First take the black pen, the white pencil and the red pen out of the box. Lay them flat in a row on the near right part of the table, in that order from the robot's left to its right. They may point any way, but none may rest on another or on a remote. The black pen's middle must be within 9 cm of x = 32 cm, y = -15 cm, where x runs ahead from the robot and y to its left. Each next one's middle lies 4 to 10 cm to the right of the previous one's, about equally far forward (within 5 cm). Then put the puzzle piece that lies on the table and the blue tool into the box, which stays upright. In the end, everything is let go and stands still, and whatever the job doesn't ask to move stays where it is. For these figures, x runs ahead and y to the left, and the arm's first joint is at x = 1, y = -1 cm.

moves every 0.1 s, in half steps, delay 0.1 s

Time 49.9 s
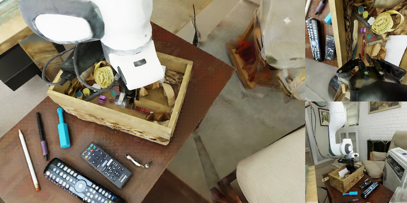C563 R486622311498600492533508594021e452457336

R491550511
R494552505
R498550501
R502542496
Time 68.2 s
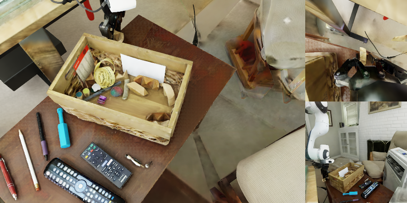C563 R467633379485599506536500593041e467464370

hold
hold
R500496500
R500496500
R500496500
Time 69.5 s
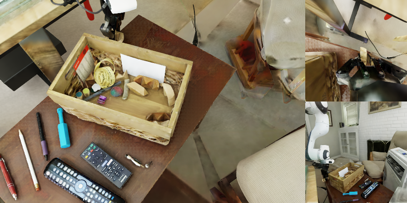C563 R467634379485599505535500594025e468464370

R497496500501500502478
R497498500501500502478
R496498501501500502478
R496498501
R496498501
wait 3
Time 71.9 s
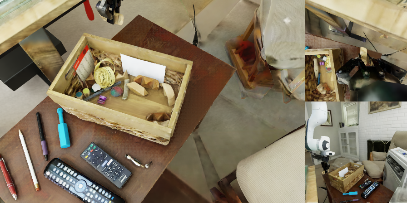C563 R470611375485599507539499592023e448443360

R534408402500522494490
R548420387502526493490
R563440368502530490490
R577458356504532489490
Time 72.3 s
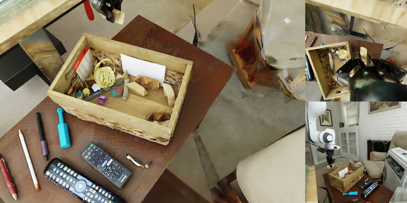C563 R475596357489599509551498586023e430432353

R588484352504534489490
R598504351504534489490
R603542360505532490490
R605576368508530491490
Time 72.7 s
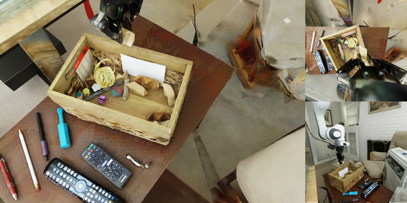C563 R485592332495600508564497577023e427433346

R599620395509526492490
R591652416509522492490
R577662449509516492490
R569662472506510492490
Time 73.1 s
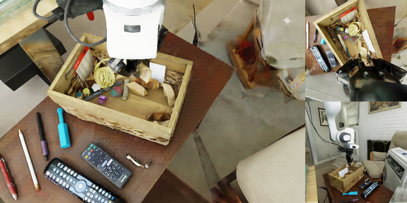C563 R494604317499599512572493569023e435444334

R559642491502506493490
R551622498500502494490
R544596499498502494490
R540580497498502494490
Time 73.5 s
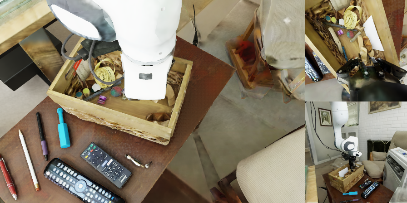C563 R497619316500599515573490567023e443456326

R533564495496502495490
R529556496496502495490
R524548497496502495490
R521542500496502495490
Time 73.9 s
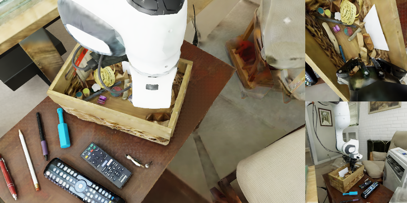C563 R500625316500599515573490567023e446462324

R520538501496502495490
R517534501496502495490
R517532501496502495490
R517530501496502495490
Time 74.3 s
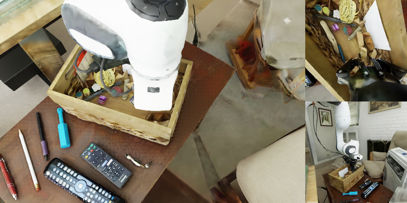C563 R500626316500599515573490567023e447464323

R515530502496502495490
R515530502496502495490
R514528504
R511520504
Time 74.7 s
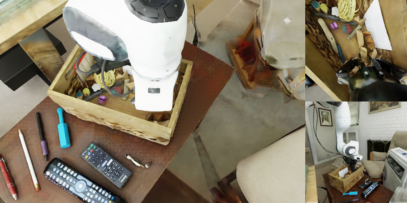C563 R501628316502599514573489568023e448465323

R507510502
hold
R500496497
R500496497
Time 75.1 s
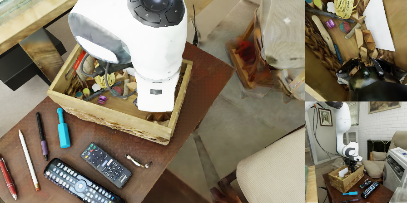C563 R502630316502599513573489567023e449467324

R499496498
R498496501
R497496503
R497496503
R497496503
R497496503
R497496503
R497496503500500500514
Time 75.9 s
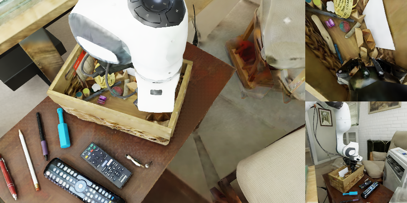C563 R503630316502599513574489567023e449467324

R497496503500500500510
R497478500500500500510
R496458498
R489416491
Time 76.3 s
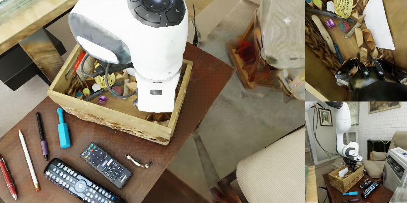C563 R503630316503599513574489567033e449466324

R484380488500502503500
R453348477498508504500
R427326468498514504500
R383336464498520504500
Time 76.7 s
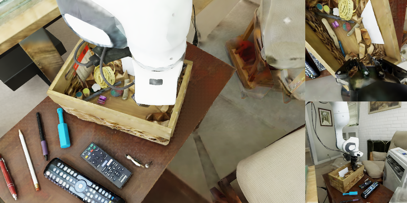C563 R502616312504599511575490565033e443456327

R348354460498522504500
R319392459497524503500
R303424459498524501500
R300456462497524500506
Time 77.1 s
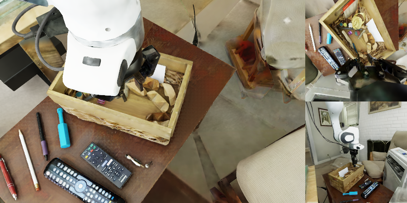C563 R480596303504600509585492552033e425439334

R304478461495524497506
R314504460493524495500
R321524459493522495500
R351562463496518490500
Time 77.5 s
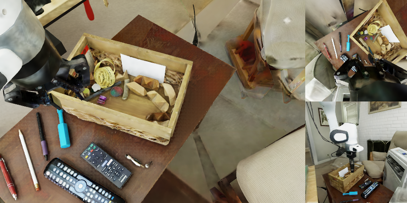C563 R451596297506600506592492538039e412434334

R379596465500516484500
R431616475501510483500
R474628485503506482500
R511616491502500485500
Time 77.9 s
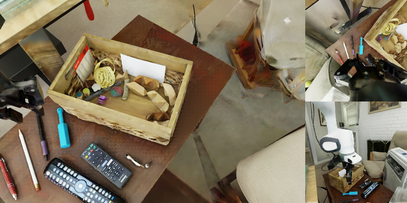C563 R433607295511599505595488529039e405441323

R528602489501498489500
R528578486499496493500
R521562482498494494500
R514544483497494497500
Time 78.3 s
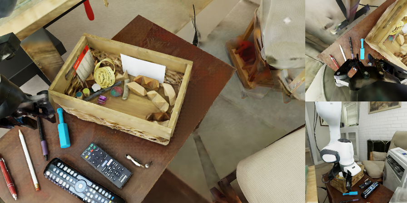C563 R436619296516599506595483527039e403452311

R510534481496494498500
R507524483497494500500
R507520483497492500500
R505516485497494500500
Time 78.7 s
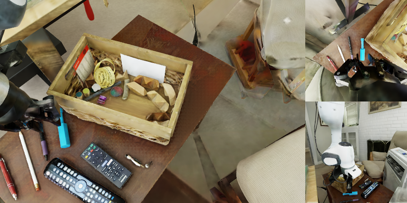C563 R437622295516598506595483527039e404455308

R504512486497494500500
R504512486497494500500
R502510487497494500500
R502510487497494500500
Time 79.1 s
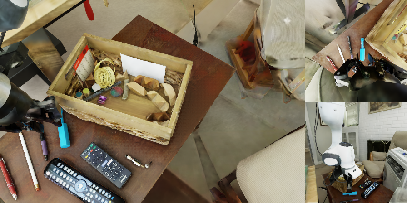C563 R437622295516599506595483528039e405456308

R502510487
R501508492
R502506496
hold
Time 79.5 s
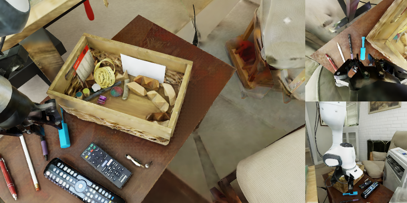C563 R437623293516599506594483530039e405457307

hold
hold
hold
hold
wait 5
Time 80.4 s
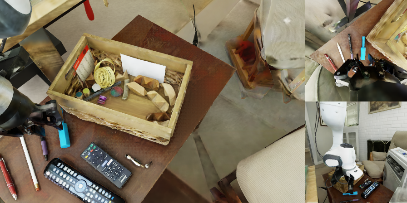C563 R437624293516599506594483530039e406458307

R503496497498500501500
R506496495497500505500
R512498492495500512500
R515500490494500518500
R519502489493500522500
R521502490493500522500
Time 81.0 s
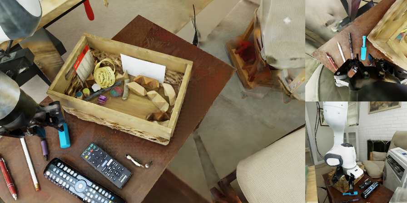C563 R438625293510599503594489531039e413458308

R518512493494502518500
R513522494498504515500
R505534496501506510500
R497546497504508505500
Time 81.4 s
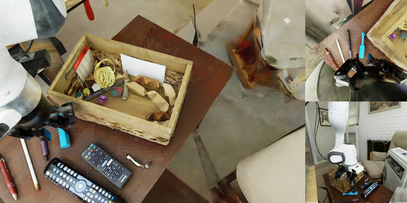C563 R442626291501600498594500534039e428459313

R493550501505508503500
R492548499504508502500
R494540500504506502500
R498532501503506500500
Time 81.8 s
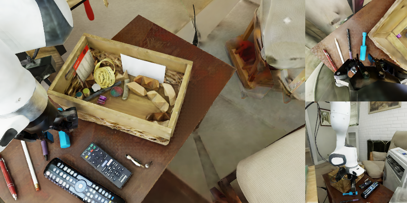C563 R441630291500600499594501533039e431462313

R500524500503506500500
R500518500502506499500
R500514500502506499500
R500512503502506499500
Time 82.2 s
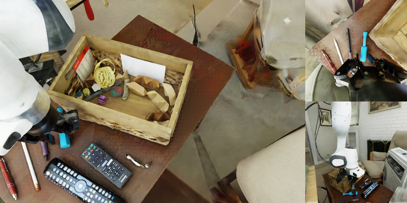C563 R441632291499600499594501533039e431464311

R500512503502506499500
R500512503502506499500
R500510503
R500508500
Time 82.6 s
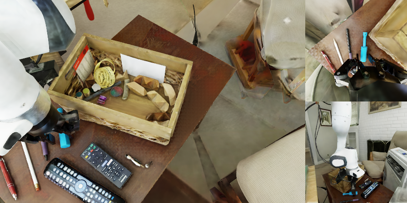C563 R441633291499600499595501532039e432465311

R500504500
hold
hold
R504498502
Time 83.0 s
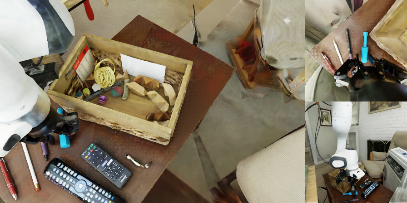C563 R440634291499600500595501530039e431466310

R504498502
R504498502
hold
hold
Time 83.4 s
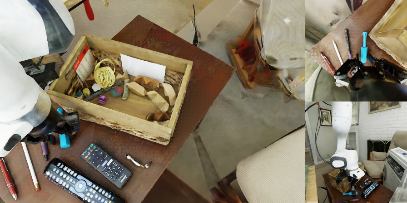C563 R441634291500600500595500531039e431466310

hold
R498498501500500500462
R498498501500500500462
R498498501500500500465
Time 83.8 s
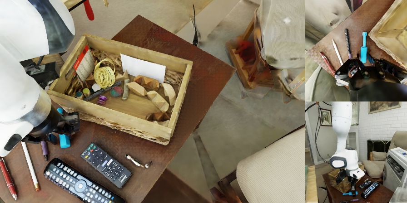C563 R441634291500600500595500531025e431466310

R498498501500500500475
R498498501500500500477
R498498501500500500477
R498498501500500500477
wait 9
R494488500
R489478499
R475452498
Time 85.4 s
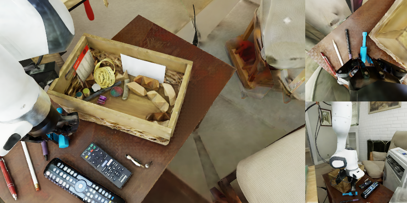C563 R441633291500600500595500530024e430464310

R462428496
R446390499501494502490
R435360501501488502490
R451336514504474505490
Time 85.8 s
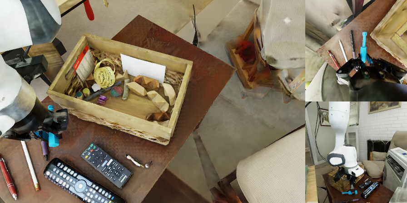C563 R436625290501600498595500530024e426457314

R473322526504462505490
R534336545502446506490
R588354561501434507490
R638394573500424506490
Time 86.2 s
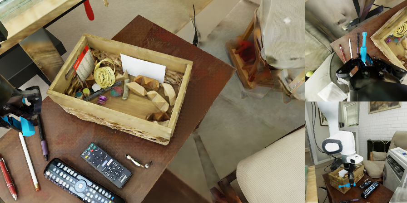C563 R434604291499600498589502546024e419439329

R666428575498418507490
R672466570498416507490
R670492559497416508490
R666526544497420508490
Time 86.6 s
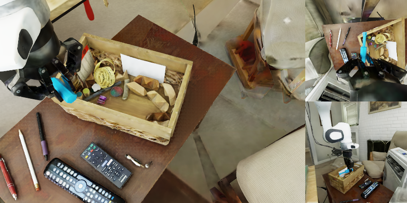C563 R461593305499600495557504582024e424432346

R666552536495424510490
R646598524495432510490
R626636517497438508490
R588654503498456507490
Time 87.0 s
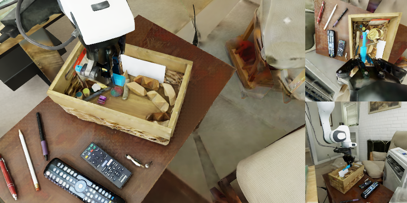C563 R480597312500600493530507595024e434436348

R562660491497468505490
R537644484497480503490
R527622479497486503490
R520596477496490501490
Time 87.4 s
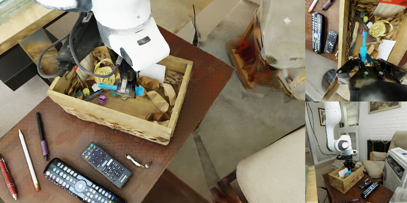C563 R487618315499600494517506598024e451452342

R520574477496492501490
R518556479496492501490
R517544483496492501490
R515534484496492501490
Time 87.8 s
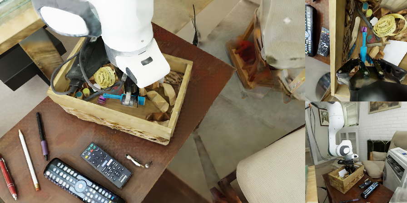C563 R488626314498600494517506598024e456459340

R514528485496492501490
R514524485496494501490
R512520487496494501490
R512518487496494501490
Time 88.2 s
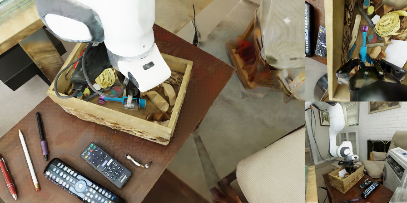C563 R488628313498600494516506598024e457462339

R511516488494494500490
R511514488494494500490
R511514488496494501490
R508514491496494501490
